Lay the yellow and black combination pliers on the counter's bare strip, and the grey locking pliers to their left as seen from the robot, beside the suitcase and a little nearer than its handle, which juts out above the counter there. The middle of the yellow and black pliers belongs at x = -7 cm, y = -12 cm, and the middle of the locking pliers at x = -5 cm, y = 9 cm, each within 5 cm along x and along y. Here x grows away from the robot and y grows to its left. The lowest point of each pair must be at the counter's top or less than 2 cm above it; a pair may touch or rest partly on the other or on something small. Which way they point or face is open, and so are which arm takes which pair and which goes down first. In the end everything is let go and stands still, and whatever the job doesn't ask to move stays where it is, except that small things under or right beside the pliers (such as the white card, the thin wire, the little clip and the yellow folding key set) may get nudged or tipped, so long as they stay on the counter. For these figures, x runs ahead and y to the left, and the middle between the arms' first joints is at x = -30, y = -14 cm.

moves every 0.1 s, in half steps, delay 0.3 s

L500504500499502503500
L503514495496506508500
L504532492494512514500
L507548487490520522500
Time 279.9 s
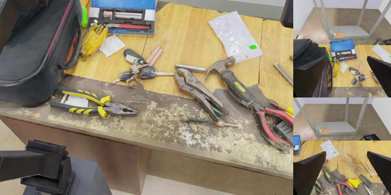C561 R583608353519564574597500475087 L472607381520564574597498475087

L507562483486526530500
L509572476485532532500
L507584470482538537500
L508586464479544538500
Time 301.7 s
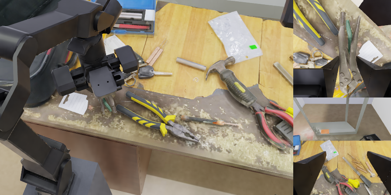C561 R583608353519564574597500475087 L470668348499600501407500464032

hold
hold
hold
L498512501
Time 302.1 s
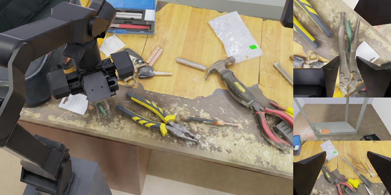C561 R583608353519564574597500475087 L469668347499600501406499466032

L499524503
L501518502
L501516502
L501520502
L500520500
L500516500
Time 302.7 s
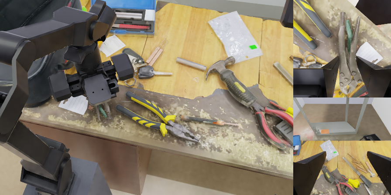C561 R583608353519564574597500475087 L469672348499600501406499465032

L500518500
L499514498
L500508500
L500506500500498500514
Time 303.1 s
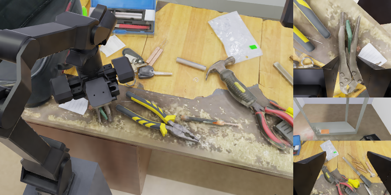C561 R583608353519564574597500475087 L469675348499600501406499465032

L500504500500498500512
L500500500500500500512
L499496498
L500484500
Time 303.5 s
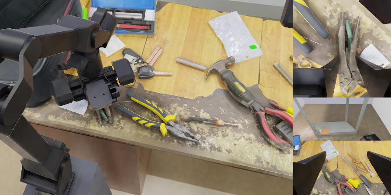C561 R583608353519564574597500475087 L469676348499600501406500465038

L499474498
L500480500
L500480500500500500540
L500476500500500500540
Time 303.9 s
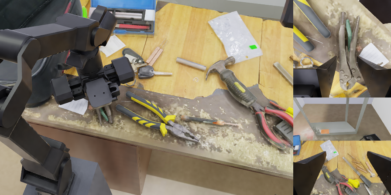C561 R583608353519564574597500475087 L469674348499600502406500465042

L501482502500500500530
L500494500500500500508
hold
hold
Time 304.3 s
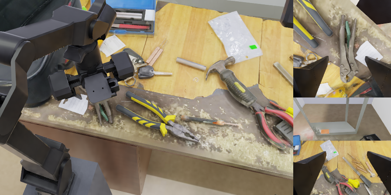C561 R583608353519564574597500475087 L469670348499600501406500465082

hold
L503492501
L507470510
L516444518
L519422519
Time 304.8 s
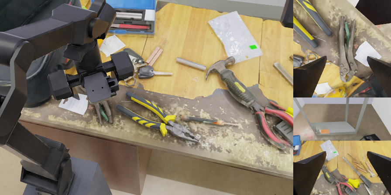C561 R583608353519564574597500475087 L469669348499600502406500465087

L522408516
L520404510
L516410505
L513428500
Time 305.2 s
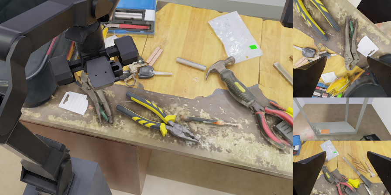C561 R583608353519564574597500475087 L472657352499600502406500465087

L505456496
L501482497
hold
hold
